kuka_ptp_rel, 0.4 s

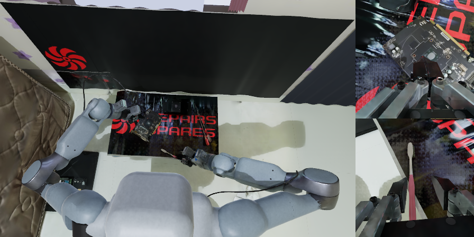R joints 2 22 -82 127 54 -16 4, 300 -47 50, 28 64 -72, 92 -39 1, 37. L joints 29 -38 12 -93 -15 34 58, 493 159 58, 20 -56 -80, -95 -32 -1, 0. Camera 54 -39 1216, 36 1 -93, 5 -100 1

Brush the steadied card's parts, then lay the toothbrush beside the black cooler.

R: PTP_REL {A1 -1.65, A2 -0.52, A3 -1.08, A4 0.26, A5 -1.49, A6 1.87, A7 1.33}
R: GRIP(36.4)
L: PTP_REL {A1 -3.52, A2 -0.13, A3 4.17, A4 2.23, A5 -0.69, A6 -1.57, A7 0.75}
